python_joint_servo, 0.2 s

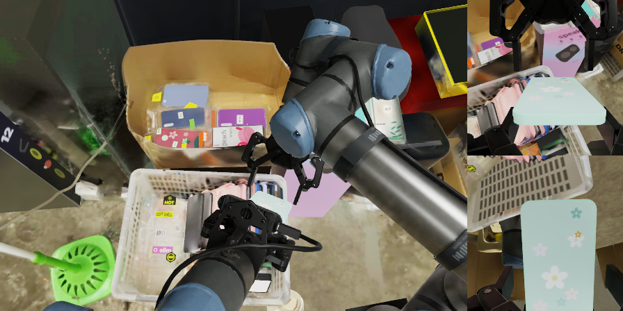R joints -58 -93 -92 -116 135 55, 310 -52 1100, -68 40 -61, -56 -82 8, 88. L joints -118 -53 -125 -54 83 1, 254 -14 1134, 50 -40 -77, -56 -83 7, 76. Camera 110 58 1762, 40 -7 -91, -17 -98 0
right.servo_j([-1.010, -1.615, -1.607, -2.022, 2.353, 0.952])
right.gripper.move(0.088)
left.servo_j([-2.057, -0.920, -2.174, -0.935, 1.450, 0.023])
left.gripper.move(0.076)

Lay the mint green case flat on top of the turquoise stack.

right.servo_j([-1.004, -1.609, -1.630, -2.009, 2.368, 0.949])
left.gripper.move(0.036)
